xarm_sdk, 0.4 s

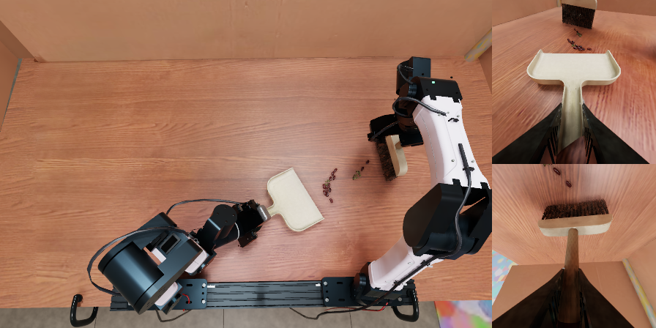R 369 -384 189, 7 -51 -86, 100 2 7, 20. L 197 0 38, 40 -76 -50, -89 -46 0, 26. Camera 20 52 897, 36 -1 -93, -1 -100 0
right.set_servo_cartesian([369.5, -384.0, 189.2, 175.3, 30.5, 89.0])
right.set_gripper_position(187)
left.set_servo_cartesian([197.2, -0.2, 38.1, -179.6, -59.8, -62.6])
left.set_gripper_position(239)

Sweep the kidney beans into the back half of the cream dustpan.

right.set_servo_cartesian([379.1, -382.2, 188.9, 179.4, 32.0, 89.5])
right.set_gripper_position(0)
left.set_gripper_position(0)
